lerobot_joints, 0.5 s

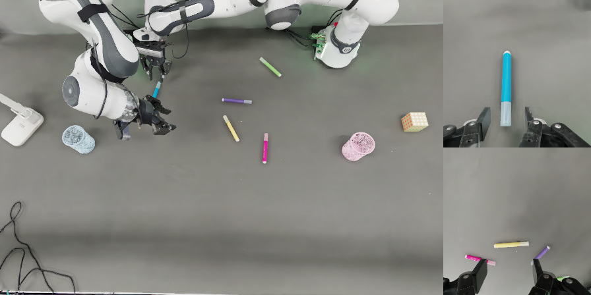R joints 23 3 4 -128 39 127 73, 423 -177 228, -20 48 -85, -93 -37 2, 58. L joints -77 72 -27 -49 68 116 -104, 127 -305 44, 55 -17 -82, -22 -97 6, 45. Camera 832 34 1057, -34 -4 -94, -1 100 -4
{"right_j1.pos": 23.2, "right_j2.pos": 3.1, "right_j3.pos": 4.0, "right_j4.pos": -127.5, "right_j5.pos": 39.1, "right_j6.pos": 127.1, "right_j7.pos": 73.1, "right_grip.pos": 68, "left_j1.pos": -76.6, "left_j2.pos": 72.1, "left_j3.pos": -26.6, "left_j4.pos": -48.9, "left_j5.pos": 67.8, "left_j6.pos": 116.2, "left_j7.pos": -104.4, "left_grip.pos": 52}

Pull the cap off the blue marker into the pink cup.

{"right_j1.pos": 23.2, "right_j2.pos": 3.1, "right_j3.pos": 4.0, "right_j4.pos": -127.5, "right_j5.pos": 39.1, "right_j6.pos": 127.1, "right_j7.pos": 73.1, "right_grip.pos": 69, "left_j1.pos": -77.9, "left_j2.pos": 75.6, "left_j3.pos": -26.0, "left_j4.pos": -44.9, "left_j5.pos": 67.7, "left_j6.pos": 115.3, "left_j7.pos": -102.9, "left_grip.pos": 53}
